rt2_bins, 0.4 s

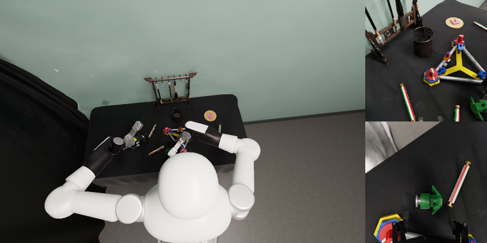R 365 75 80, -15 47 -87, 59 75 30, 69. L 443 247 150, 47 -52 -72, -74 -67 0, 25. Camera 0 -2 1267, 44 0 -90, -5 -100 -2

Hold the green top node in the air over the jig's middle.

0 127 132 123 126 126 133 1 130 133 129 127 128 135 164
